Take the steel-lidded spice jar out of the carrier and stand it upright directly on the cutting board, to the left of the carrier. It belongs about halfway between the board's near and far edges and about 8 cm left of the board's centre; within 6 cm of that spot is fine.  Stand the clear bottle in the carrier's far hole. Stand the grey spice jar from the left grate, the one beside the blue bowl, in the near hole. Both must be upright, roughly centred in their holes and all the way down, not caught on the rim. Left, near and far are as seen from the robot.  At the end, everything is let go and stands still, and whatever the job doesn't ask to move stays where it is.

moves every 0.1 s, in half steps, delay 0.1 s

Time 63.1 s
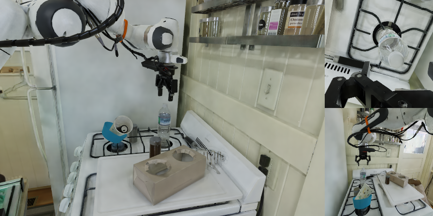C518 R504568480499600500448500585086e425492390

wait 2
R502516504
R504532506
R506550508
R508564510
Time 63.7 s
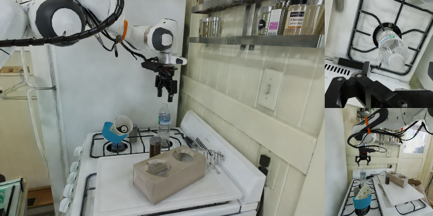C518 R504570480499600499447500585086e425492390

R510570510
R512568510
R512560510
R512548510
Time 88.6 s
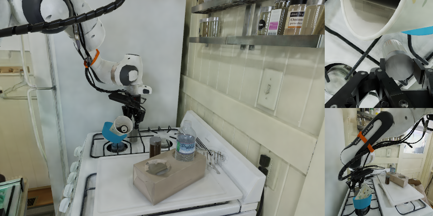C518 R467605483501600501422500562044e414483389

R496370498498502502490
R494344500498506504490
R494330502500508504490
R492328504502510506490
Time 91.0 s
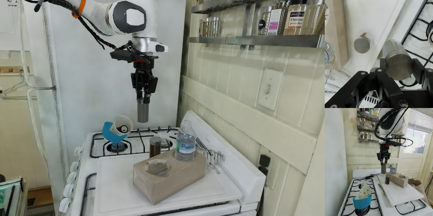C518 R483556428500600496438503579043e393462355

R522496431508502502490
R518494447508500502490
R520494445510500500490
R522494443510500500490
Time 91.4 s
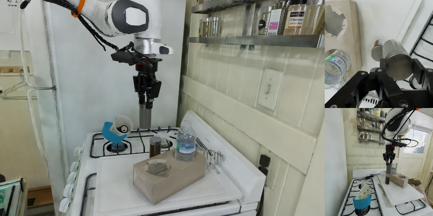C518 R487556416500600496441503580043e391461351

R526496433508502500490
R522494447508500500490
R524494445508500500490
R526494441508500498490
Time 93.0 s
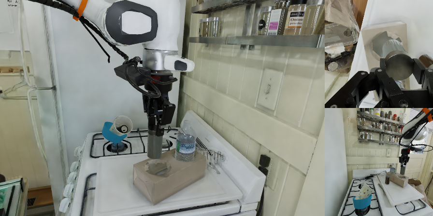C518 R496563380499600499450500586043e388461344

R520510497
R520510501
R520514503
R522510505
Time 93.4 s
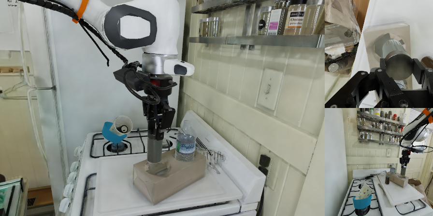C518 R496565379499600499449500586043e388461344

R522506505
R524502505
R524500505
R524498505
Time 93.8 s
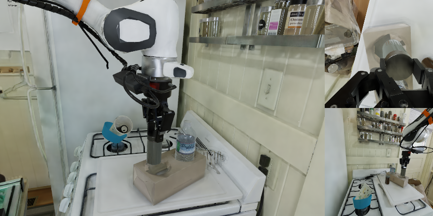C518 R496566379499600499449500586043e388461344

R522498505
R520498505
R516496506
R512496506
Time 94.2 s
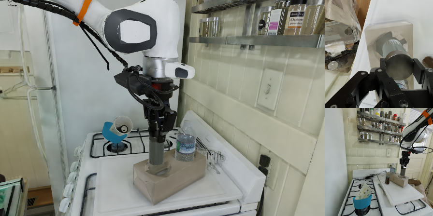C518 R498566379500600499447501585043e389461344

R508496506
R502498506
R498500504
R496500504
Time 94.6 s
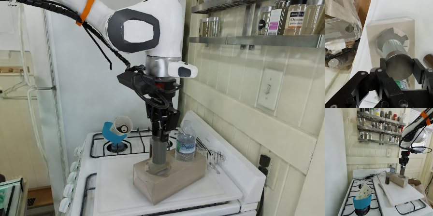C518 R499566379501600500447501585043e390461345

R494500502
R496498500
R496498500
R496498500
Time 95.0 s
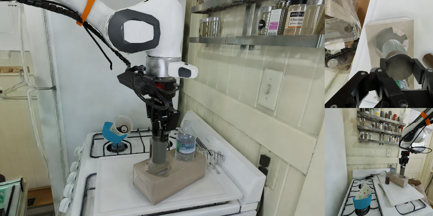C518 R499566379500600500447500585043e390461345

R496498500
R496498500
R496498500
R496498500
R496498500
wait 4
R498510500
R496522500
R496552500
R498578500
R502584500
R506586500
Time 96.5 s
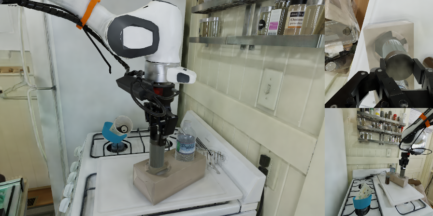C518 R498572379499600500447499585043e392461346

R508576500
R508566500
R508556500
R506546500
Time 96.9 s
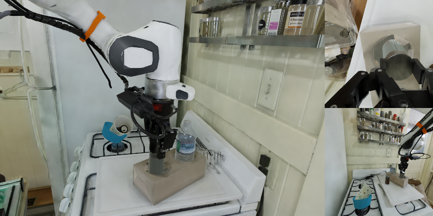C518 R498581379498600500447499585043e396462348

R506540500
R506536500
R506534500
R506532500
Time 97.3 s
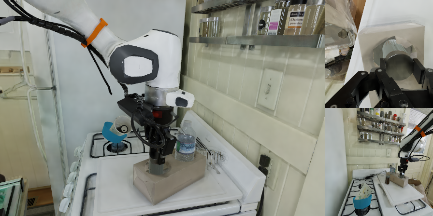C518 R498585379498600500447499585043e398462349

R506530498
R504530498
R504526498
R504522498
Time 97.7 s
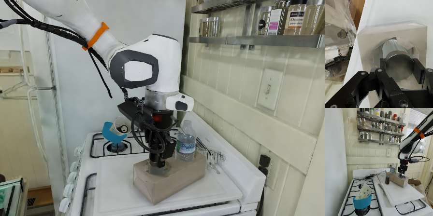C518 R498587379498600500447499585043e399463349

R506518498
R506514500
R506514498
R504512498
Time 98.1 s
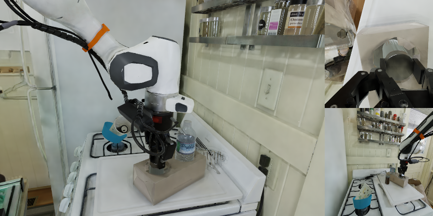C518 R498588380499600500447500585043e400463350

R502508498
R500504498
hold
R500500498500502500540
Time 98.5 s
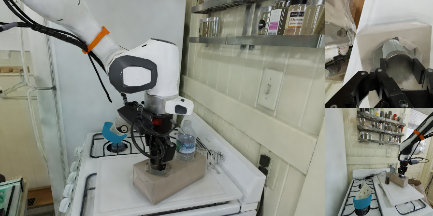C518 R499589379500600500447500585043e400463350

R500500498500502500540
R500500498500502500540
R498498500500500500536
R498480500500500500526
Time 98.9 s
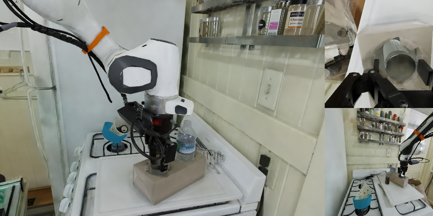C518 R499589379500600500448500585069e400463350

R498462502500500500517
R494422498500500500508
R490384496
R480352487
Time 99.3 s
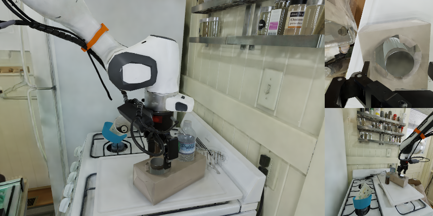C518 R499584380501600501448499585086e396462348

R471334479
R473376477
R479422479494500502500
R485466482492500502500
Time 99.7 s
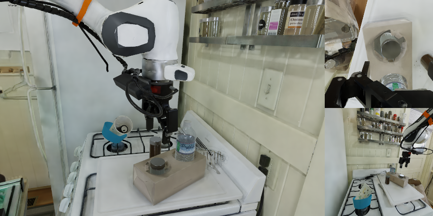C518 R497565379501600503448498585086e388461344

R492492486492500504500
R494498488492500504500
R496498488492500504500
R498498490492502502500
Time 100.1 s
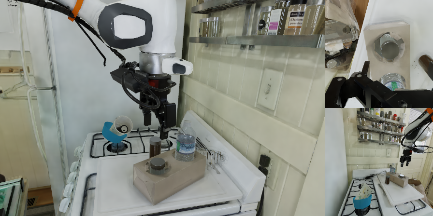C518 R495563378501600502447498585086e386460343

R502496496
R504496500
R504496504
R502498506
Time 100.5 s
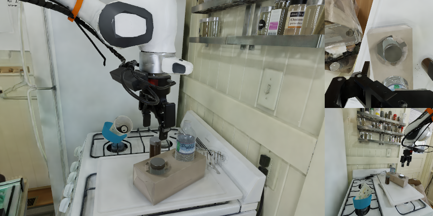C518 R496563376500600500448500585086e386460343

R502500504
hold
hold
hold
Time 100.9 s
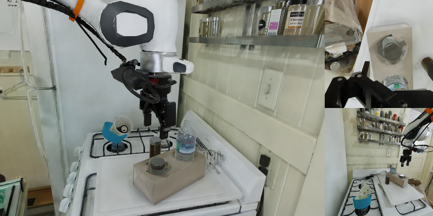C518 R496563377500600499448500586086e386460343

hold
hold
hold
hold
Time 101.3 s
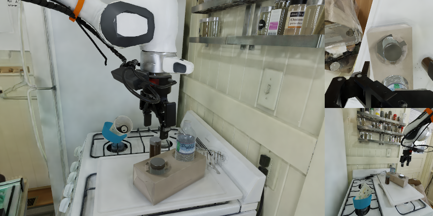C518 R496563377500600499448500586086e386460343

hold
hold
hold
hold
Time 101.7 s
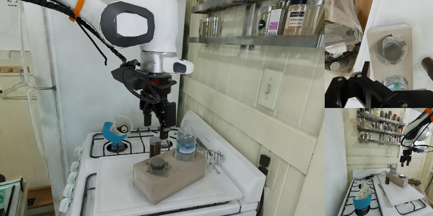C518 R496563377500600499448500586086e386460343

hold
hold
hold
hold
